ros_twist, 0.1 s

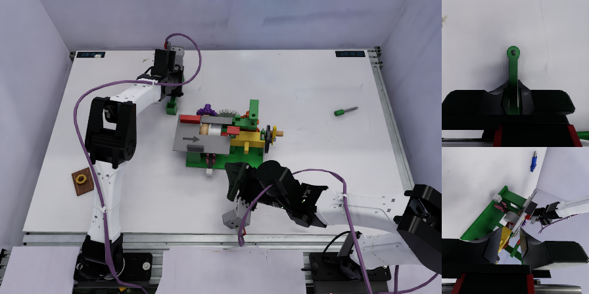R 225 -5 129, 40 77 -50, 11 51 86, 39. L 592 180 23, 70 -11 -71, -16 -99 -1, 16. Camera -155 3 955, 48 2 -88, 0 -100 -2

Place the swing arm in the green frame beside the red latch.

right_twist: {linear: {x: 0.012, y: -0.001, z: 0.049}, angular: {x: 0.28, y: 0.06, z: 0.04}}
right_gripper: {position: 0.040}
left_twist: {linear: {x: 0.002, y: -0.005, z: 0.065}, angular: {x: 0.00, y: 0.00, z: 0.00}}
left_gripper: {position: 0.000}
